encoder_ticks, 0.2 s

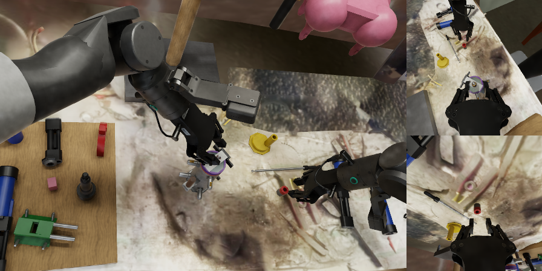R joints 80 75 -93 -121 -110 -65 -12, 344 -244 67, 16 21 -96, -78 62 0, 29. L joints -108 31 122 -86 -67 -3 -58, 385 -17 179, -26 -68 -69, -90 43 -8, 32. Camera 154 193 707, 43 -30 -85, -11 -95 28
2959,2907,995,670,797,1311,1911,29,821,2395,3431,1072,1288,2009,1388,32

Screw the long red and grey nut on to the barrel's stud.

2959,2907,995,670,797,1311,1911,29,819,2547,3453,896,1273,2035,1558,32
